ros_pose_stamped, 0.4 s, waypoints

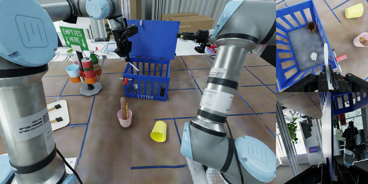R 675 -305 331, 15 99 2, -97 14 20, 13. L 543 -1 260, -15 -21 -97, -83 55 1, 6. Camera -144 -25 651, 73 -3 -68, -6 -100 -2
right_pose: {position: {x: 0.6749, y: -0.3050, z: 0.3307}, orientation: {x: -0.399, y: 0.574, z: 0.519, w: 0.491}}
right_gripper: {position: 0.0133}
left_pose: {position: {x: 0.5433, y: -0.0014, z: 0.2603}, orientation: {x: 0.469, y: -0.874, z: 0.057, w: 0.116}}
left_gripper: {position: 0.0065}

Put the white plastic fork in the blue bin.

right_pose: {position: {x: 0.6749, y: -0.3054, z: 0.3310}, orientation: {x: -0.399, y: 0.574, z: 0.519, w: 0.492}}
right_gripper: {position: 0.0130}
left_pose: {position: {x: 0.5729, y: -0.0781, z: 0.2257}, orientation: {x: 0.468, y: -0.874, z: 0.061, w: 0.115}}
left_gripper: {position: 0.0000}
